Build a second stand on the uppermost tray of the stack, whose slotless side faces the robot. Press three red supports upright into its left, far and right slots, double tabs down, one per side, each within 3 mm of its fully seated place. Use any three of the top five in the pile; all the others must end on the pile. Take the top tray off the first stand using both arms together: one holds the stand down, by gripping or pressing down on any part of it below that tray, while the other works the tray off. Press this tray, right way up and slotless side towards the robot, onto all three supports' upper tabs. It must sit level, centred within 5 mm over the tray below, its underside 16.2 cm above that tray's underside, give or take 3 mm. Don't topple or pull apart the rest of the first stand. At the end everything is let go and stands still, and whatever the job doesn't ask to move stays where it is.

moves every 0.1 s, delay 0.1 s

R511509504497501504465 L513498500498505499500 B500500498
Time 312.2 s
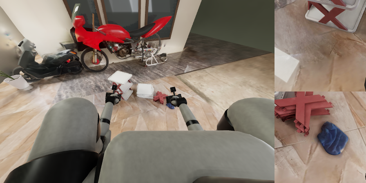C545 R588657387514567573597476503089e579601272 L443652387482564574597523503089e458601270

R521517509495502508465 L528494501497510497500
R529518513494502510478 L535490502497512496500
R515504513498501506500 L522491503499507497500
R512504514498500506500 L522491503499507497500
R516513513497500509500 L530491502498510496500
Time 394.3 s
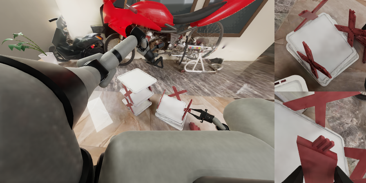C545 R606645335429525566541440568029e609582256 L540573382570571504533472410089e462541308

R498507496497500500526 L498519476502510504460
R498506496497500500522 L497524469501512505460
R501503498498500500505 L494526469500511505460
R502500501 L495524469501512504462
R501501500e500503495 L496523469501513504478
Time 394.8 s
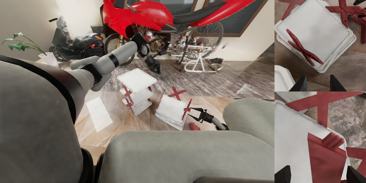C545 R605645335429527565541441570053e610581255 L540582369564577494517478404001e456543306

R505497495e504499490 L495525470501513505500
R510493490 L494525471502513506500
R511497486 L495522475502511505500
R508489493496501499500 L495521475502511505500
R507480499495502499500 L495522473503513506500
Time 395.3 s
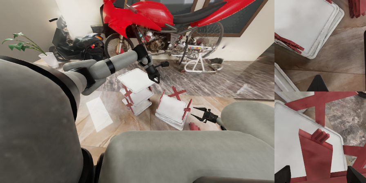C545 R608640333429527565542442570053e614576252 L538593355554582483498482402000e450543303

R509480500495502498500 L496520475502512505500
R509486510490504496500 L496518477502512505500
R503492518485506496500 L494519476504514506500
R500493516489504497500 L496517479503512506500
R504488522490505496500 L496517480502512506500
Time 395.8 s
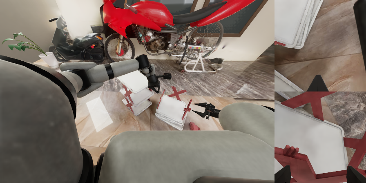C545 R610632339434540563544453576053e621558252 L537604341541588475477483404000e448542302

R504491525485507495500 L495519478504515507500
R498492516489503497500 L497514481502511505500
R500488518490504497500 L497514482502511505500
R499493520484508498500 L496517481504515506500
R494489525483509498500 L495523473504519509500
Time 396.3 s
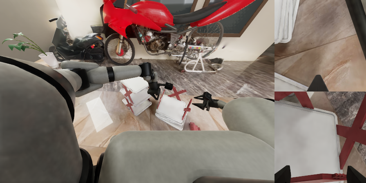C545 R611629349444559558552470580053e623547255 L534613332525593473459485410000e449541302

R497483529484509498500 L497521476504518509500
R497484527484509499500 L499517480505518508500
R493485527485510501500 L499517481504518508500
R488486526486511502500 L497517482503518509500
R488487526486511502500 L497516487504518509500
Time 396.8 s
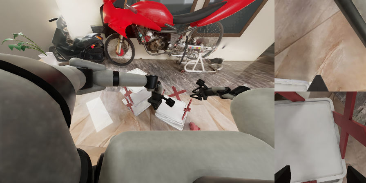C545 R610622362455575548567492574053e622544261 L532623320502596474435481426000e454539303

R486486526486511503500 L495516492505518509500
R486486526487512504500 L494516491505518509500
R486487523488513505500 L495514493504517510500
R484487522488513506500 L495513497504517510500
R483487520489513508500e483512528 L496512500505517510500
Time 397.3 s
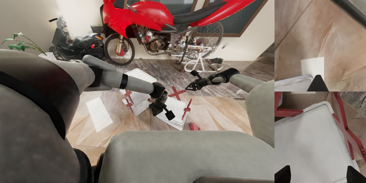C545 R604615374458582539581515556053e616548272 L529631316479596483419474448000e462537304

R481487519490513509500e482511527 L495512498505517510500
R479491515491512510500 L496510502504517510500
R477494511491512511500 L495508506504517510500
R477493510491512512500 L494507509505517511500
R478493509492511512500 L494508507504517511500
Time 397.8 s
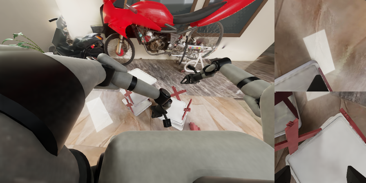C545 R594609381450579535586540532053e608552283 L525636316460592499413461471000e472536305

R477494506493510514500 L495506511504517511500e527491499
R476497501493509515500 L495504516504517511500e528489498
R476501497493508516500 L496501518504516510500
R475503495494507516500 L497502516504516510500
R475508491493506517500 L494502520504517511500
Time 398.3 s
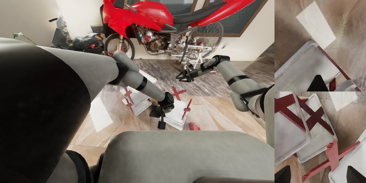C545 R582603384435565538574565515053e603557288 L522638322446582518416446494000e483533305

R475509490493505517500e496520496 L494500525503517512500e524494495
R473507489494503518500e498518494 L494497528504516512500e524493495
R476507489495503517500 L497497527504516511500
R477509487495502518500 L498496529503517510500
R473509484495500518500 L495495533502516511500
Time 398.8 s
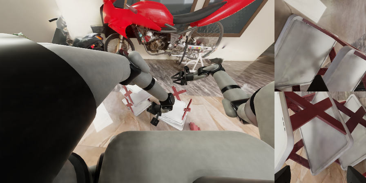C545 R570602380419543539549587505053e601567285 L519637335438569539430430514000e492532303

R472508484495499518500e501516489 L494494536502516511500
R474508483496499518500e503512489 L495494535502516511500
R478508483497498517500 L499498519501510507500
R479508482497497518500 L502501505500503502500
R473508484497496517500 L504503498
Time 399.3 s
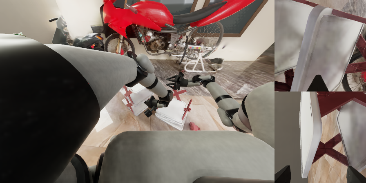C545 R557603373408515536517598502053e600575282 L516634348438558552445420524000e496533302

R470508487497496515500e494511496 L502502500
R480507491498498510500e499504498 L501502500e495505502
R486508497498499503500 L501503500e495505502
R489506502 L499503500
R486507502499499500500 L497502499
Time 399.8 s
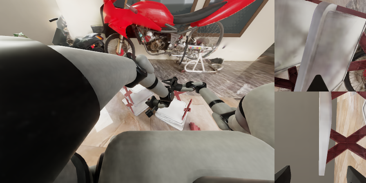C545 R547604371406501533502600500053e597578281 L518634348439559552444421524000e496533302

R485507501 L497502500
R489507500 L497502500
R490507500e501498502 L497502500
R491507500e501497502 L497502500
R493505500500499500500 L497502500
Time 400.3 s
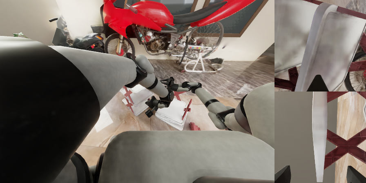C545 R540606372405501532501600499053e595579283 L517634348439559552444421524000e496534302

R496503501 L497501500
R494504500 L499501500
R495505499 L500502499
R498505498
R499505498
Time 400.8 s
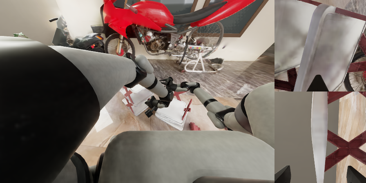C545 R540605373405499533499600500053e594578283 L517634348438559552444420524000e495534302

R499506498
R499505498
R499505498
R499505498
R499505498
R493505500499500499489 L489505509
R487505503499500499489 L478509518
R488505501499500499494 L480508515
R487504501 L478507517501499499500
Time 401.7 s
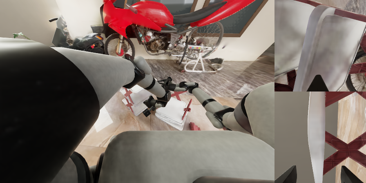C545 R536606374406500533500600500042e593579284 L511636352438558553446420524000e493535303

R487504503 L479510518e483509504
R489504501 L482507514e483510504
R490504502 L480507513
R492505503 L484507512
R490505502499500498500 L485507513500500499500
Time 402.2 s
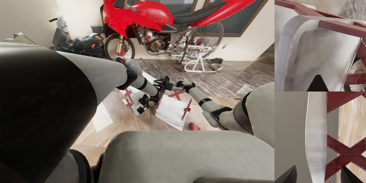C545 R532606376406499534499600500042e591580285 L503640358439558554445420525000e488538304

R491505500 L486505511
R491504500 L491508506e491511502
R490504501 L497510503e492514502
R489504501 L498512499
R492503501499500498500 L496509501
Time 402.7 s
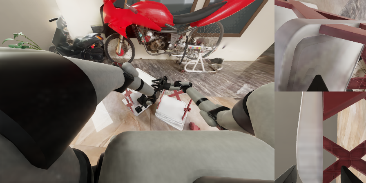C545 R528606377406500534500600499042e589580286 L501644360440559554445421526000e486542305

R495504500 L497505503
R497504498 L500505501
R498504498 L501506499
R498504498 L501508498
R498504498500499499460 L500507498
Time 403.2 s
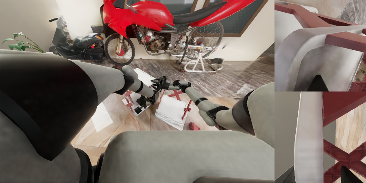C545 R528607378406502535501600498042e588580287 L500645361439557554446419524000e486544304

R498504498500499499460 L500507498
R498504498500499499473 L500507498
R498506497499499499487 L500507497
R498506497499499499487 L500507497
R498506497499499499487 L500507497
R499506497 L500507497
R499506497 L500507497
R499507497 L501507497
R499506497 L501507497
R499506497 L500507497
R499506497 L500507497
R499506497 L500507497
R499506497 L501507497
R498506497 L501507497
R499506498 L500507497
R499505498 L500507497
R499505498 L501507497
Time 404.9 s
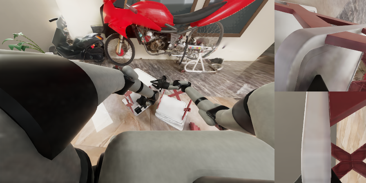C545 R527606378406501534501600499014e588580287 L499645361439557555446419524000e486544304

R499505498 L501507497
R499504498 L500507497
R499499498 L500507497
R499494498 L500507497
R498490498 L500507497
R498488498 L501507497
R498485498 L501507497
